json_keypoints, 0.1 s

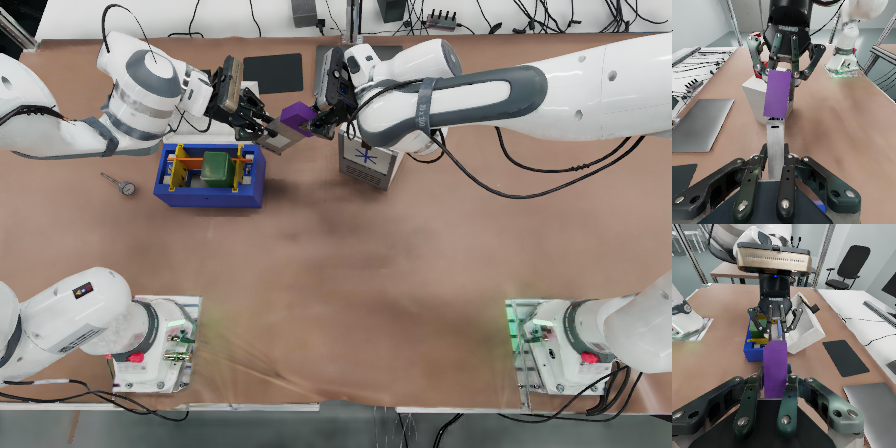R 458 113 276, 16 74 -66, 99 -13 9, 31. L 465 206 232, 0 -72 -69, -100 0 0, 25. Camera -16 32 933, 31 2 -95, 0 -100 -2
{"right": {"points": [438.7, 24.4, 355.3, 432.7, 116.1, 274.0, 483.3, 109.4, 278.9]}, "left": {"points": [465.2, 292.2, 315.2, 442.8, 205.8, 231.8, 488.0, 205.9, 231.9]}}

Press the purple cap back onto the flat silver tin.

{"right": {"points": [448.6, 33.1, 349.9, 452.4, 122.5, 269.3, 472.3, 119.8, 269.8]}, "left": {"points": [465.3, 292.6, 314.9, 455.6, 206.2, 231.5, 475.6, 206.3, 231.6]}}
